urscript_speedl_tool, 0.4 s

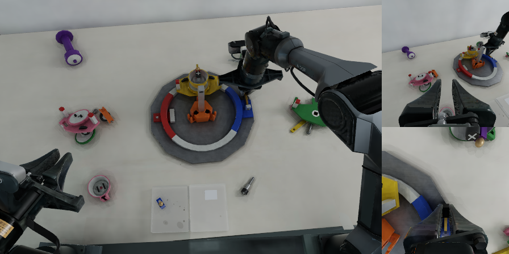R 129 666 433, -2 99 10, 100 1 8, 12. L -252 459 162, 24 41 88, 96 3 -27, 21. Camera 695, -4 90 43, 100 4 0

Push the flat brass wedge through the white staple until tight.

speedl(in_tool([-0.001, -0.002, 0.003, 0.00, -0.03, -0.01]), a=5) # right
rq_move(255) # right
speedl(in_tool([0.000, 0.000, 0.000, 0.00, 0.00, 0.00]), a=5) # left
rq_move(201) # left
